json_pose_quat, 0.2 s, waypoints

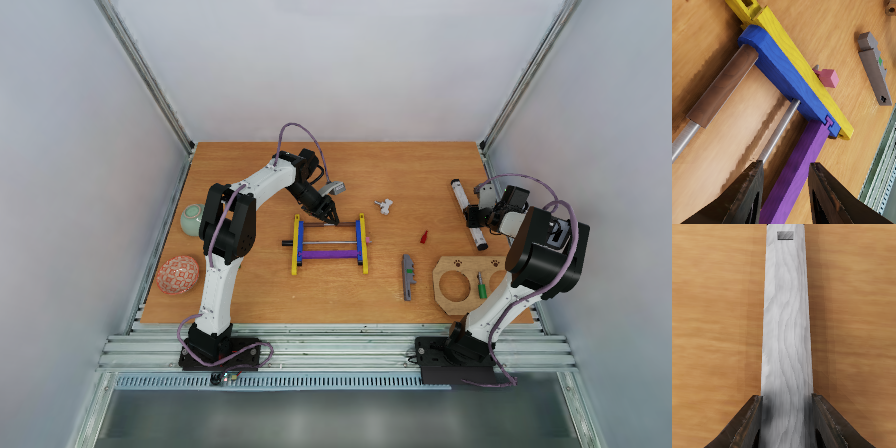R 423 -435 38, 68 9 -72, 11 -99 -2, 26. L 360 11 85, -28 -62 -73, -58 -50 65, 26. Camera -107 4 858, 51 0 -86, 0 -100 0
{"right": {"position": [0.423, -0.435, 0.038], "rotation": [0.029, -0.927, -0.048, -0.371], "gripper": 0.026}, "left": {"position": [0.360, 0.011, 0.085], "rotation": [0.367, 0.864, -0.343, -0.016], "gripper": 0.026}}

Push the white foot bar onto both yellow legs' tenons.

{"right": {"position": [0.435, -0.406, 0.075], "rotation": [0.043, -0.921, -0.102, -0.372], "gripper": 0.000}, "left": {"position": [0.379, 0.058, 0.089], "rotation": [0.294, 0.880, -0.372, 0.007]}}
